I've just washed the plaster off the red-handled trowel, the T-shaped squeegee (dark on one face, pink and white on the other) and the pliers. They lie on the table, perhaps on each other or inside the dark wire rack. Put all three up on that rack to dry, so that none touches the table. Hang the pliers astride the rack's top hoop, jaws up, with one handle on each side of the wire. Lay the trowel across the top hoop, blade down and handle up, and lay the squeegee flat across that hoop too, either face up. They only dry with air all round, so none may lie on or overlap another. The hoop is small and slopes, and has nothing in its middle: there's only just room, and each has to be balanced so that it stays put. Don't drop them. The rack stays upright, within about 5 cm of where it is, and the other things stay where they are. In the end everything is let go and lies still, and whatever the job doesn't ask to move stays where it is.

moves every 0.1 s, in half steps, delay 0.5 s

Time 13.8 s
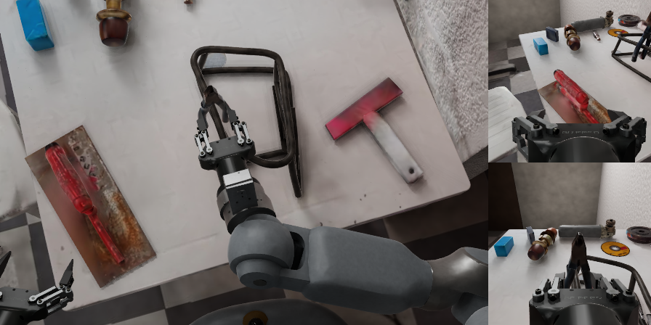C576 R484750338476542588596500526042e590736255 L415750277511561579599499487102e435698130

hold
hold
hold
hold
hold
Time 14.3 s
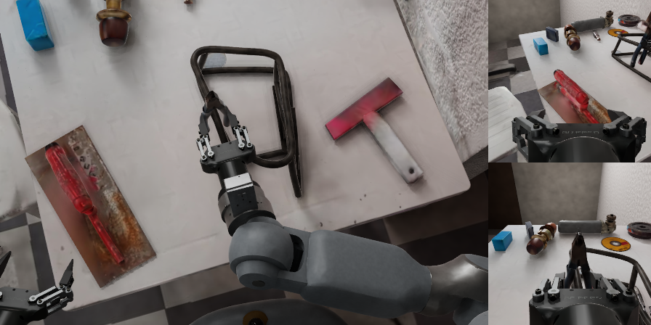C576 R484755338476542588596499526042e590737253 L415750277511561579599499487102e435698130

hold
R500502502
R500508502498498502490
R500510500
R500510500
R500500500500500500490
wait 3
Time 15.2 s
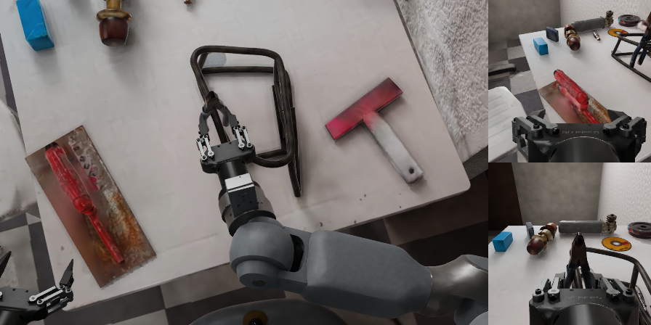C576 R484755338475541588596500527042e591737253 L415750277511561579599499487102e435698130

R500502500500500500524
R500502500500500500524
R500502500500500500521
R500502500500500500507
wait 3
R501492492
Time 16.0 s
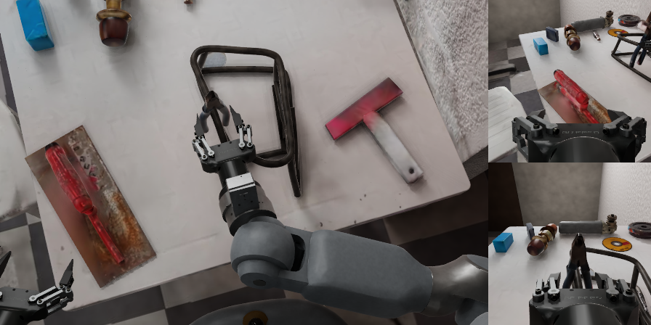C576 R484755338475541588596501527060e591737253 L415750277511561579599499487102e435698130

R504480484
R508456471
R512442461
R510432459
R512432459e492512471
R509448467e490514472
R506462475
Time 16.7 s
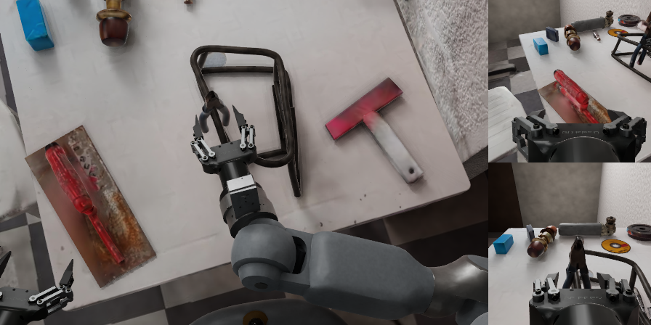C576 R484752337476540588596500527064e591737252 L415750277511561579599499487102e435698130

R502482488
R499494496
hold
hold
R522510501 L504500513509498495461
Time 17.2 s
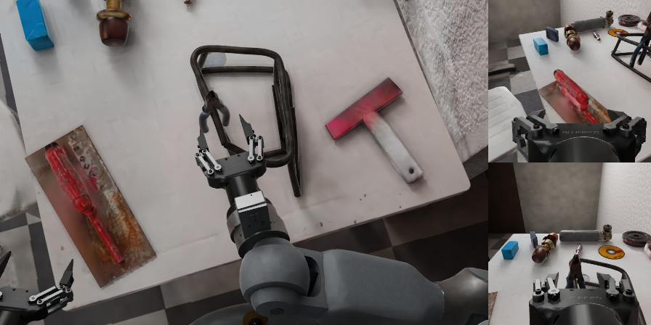C576 R487738328475541588596500527064e591738248 L415750277511561579599499487102e435698130

R544518502 L507502523520496489461
R582532508 L511508538526486475471e525524508
R604540509 L511510548527480465489e524534514
R618544511 L515514551506472469500
R616544508e613428445 L513516550486464474500
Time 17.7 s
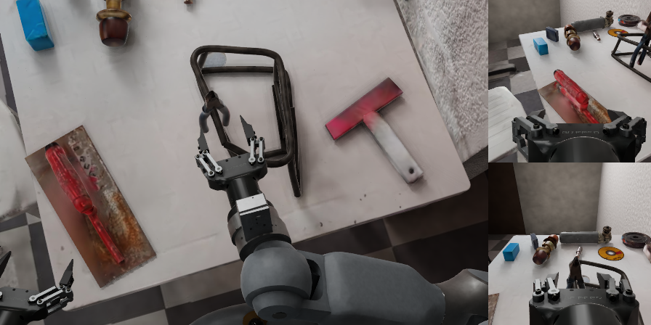C576 R488736327475540588596501527064e593737247 L416750277511560579599499487098e436699131

R616546506485494490500e605418458 L524498558475464490500e502574557
R618548507470490482500 L524494560471466504500e409556570
R617530515469486479500 L528494560470466512500
R615530516467484477500 L526508558465462517500e339574665
R618532521467484477500 L521520549465462521500e368582691
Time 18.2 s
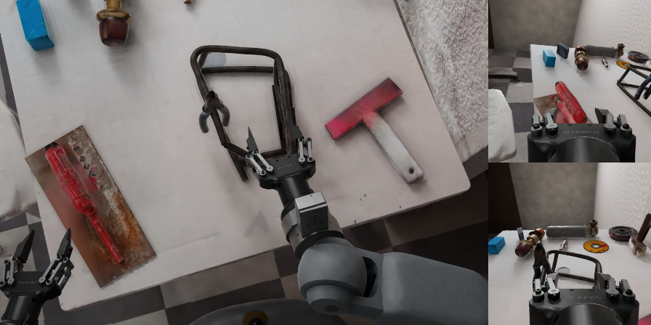C576 R509745329474540588596502527064e617725242 L417753287506548588597478505064e441708135

R618534523467482479500 L517530539464464523500e419588703
R622540523467482479500 L509534525471472520500e445562662
R622542523467482479500 L504532517480482515500e457534615
R600546524478490487500e514424526 L504516513491496507500
R587546526489496490500 L500508502
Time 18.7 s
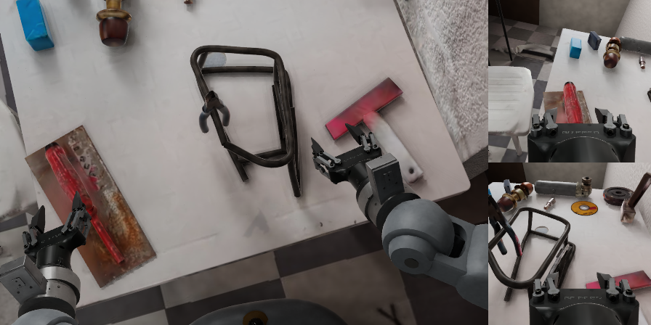C576 R537758329472568568592497540064e639699238 L419754300481563575591483537064e427722153

R543546512494498497500 Le456478514
R519538511 Le441470516
R499522504 L496498501
R498510498
hold
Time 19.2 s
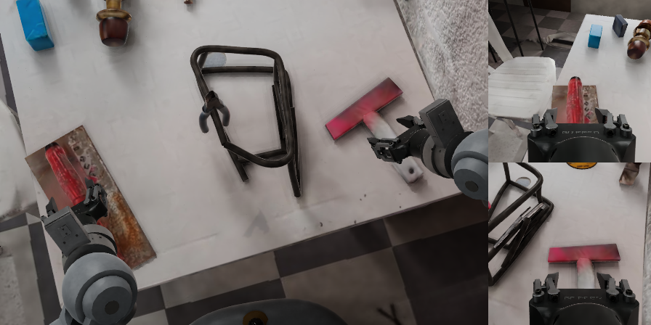C576 R560768332474586544584497554064e647678243 L421759304464571560585499552064e416732179

hold
hold
hold
hold
hold
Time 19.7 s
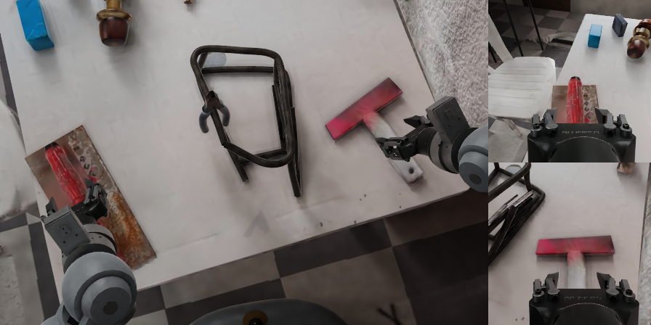C576 R566775335475587542584498555064e646678243 L421759305464571560585500552064e408728181

L495526509
L490552517
L486562516e472484510
L486558514e470484514
L490542515
L494534511
L495520507
L497514504e485492508
L500506502502500500460e485492508
L500502502500500500460
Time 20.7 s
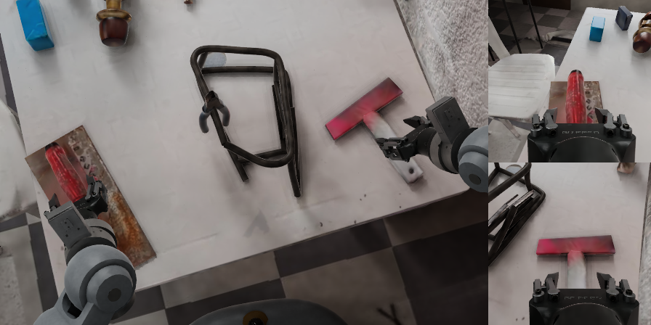C576 R566775334475587542584498555064e646678243 L418770308464571560585500552064e404726183

L502502500500500500460
L500500500500500500462
L502500500500500500462
L500500500500500500462
hold
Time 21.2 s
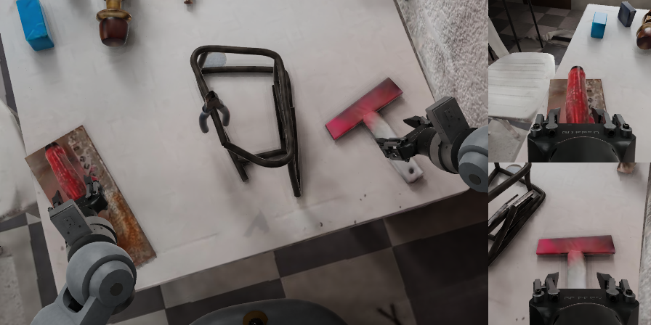C576 R566775334475587542584498555064e646678243 L417774310463571560585500552046e402725184

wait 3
L500476500
L500450500
L480424527
L460408557
L470406583514514498490e438458554
L498414597521528493490e417428541
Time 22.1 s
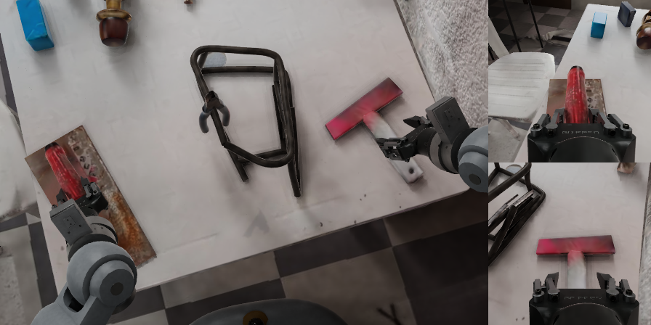C576 R566775334475587542584498555064e646678243 L417774310463571560585500553039e402724185

L511422594523540491490
L519422592526546489490
L516424585523548493490e430402512
L519426583521550495490e436402527
L524426586521550497490
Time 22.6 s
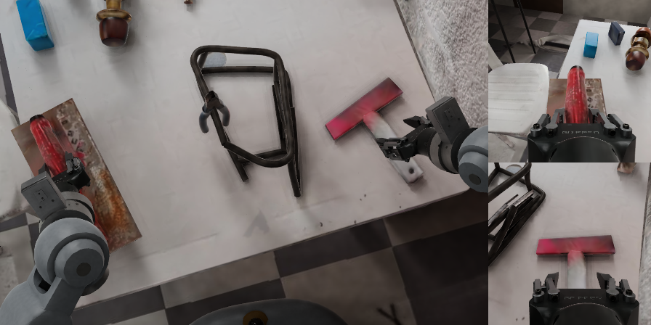C576 R566775334475587542584498555064e646678243 L414758321470570565589495545039e395720192

L530430585519550497490
L543438581514552500490e487478575
L547440581512552502490e495484592
L562450573509552505490
L573458569509552507490
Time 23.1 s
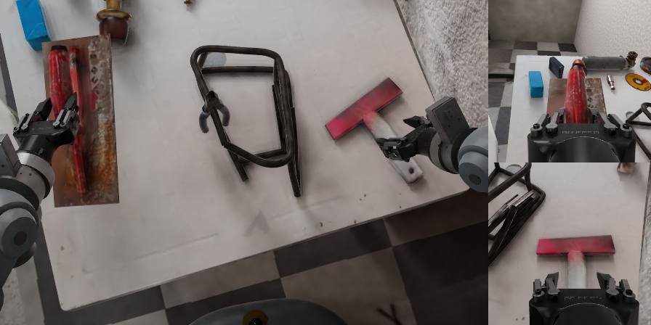C576 R566775334475587542584498555064e646678243 L423739343511556582598482499039e378699198

L589468555505552509490
L592476549501552510490e530472631
L600486538496552516490e537458637
L600494534495550520490
L602506524489546523490
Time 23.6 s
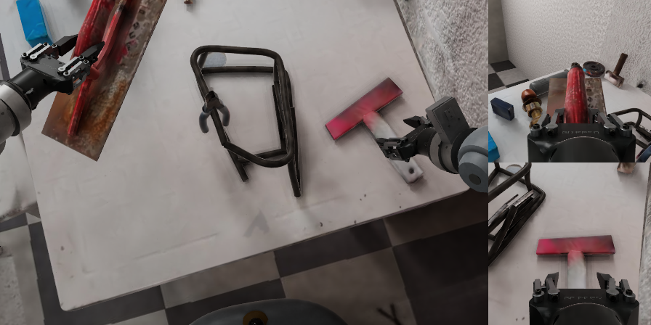C576 R566775334475587542584498555064e646678243 L437727360546549574588486455039e377696216

L600518518484544526490
L588540504482536526490
L578560491483526524490
L555570480488512514490
L546562478
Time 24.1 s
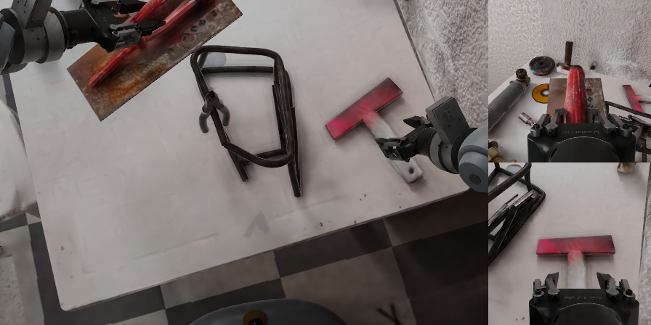C576 R566775334475587542584498555064e646678243 L467724370570559540553494416039e388689252

L529546482
L527530482e497506495
L519504493e496494499
L507496497
L501490504
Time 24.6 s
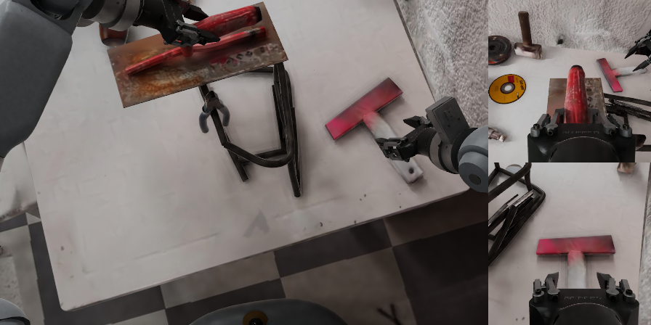C576 R566775334475587542584498555064e646678243 L487738368564575515533490406039e404682273

L501490504
L504490503
L504490503
L504490503
L504490503
